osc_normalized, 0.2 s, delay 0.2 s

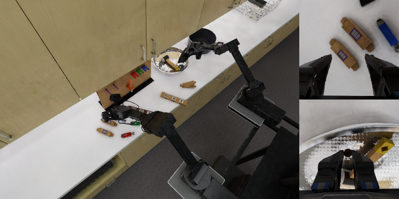R 591 -423 35, 27 12 -95, -33 94 2, 15. L 583 345 113, 44 20 -87, -43 -81 -40, 63. Camera 85 525 1132, 35 -39 -86, -75 -67 0

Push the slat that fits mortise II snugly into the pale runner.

[0.000, 0.000, 0.000, 0.000, 0.000, 0.000, 1.00, 0.003, -0.002, -0.005, 0.000, 0.000, 0.000, -0.96]
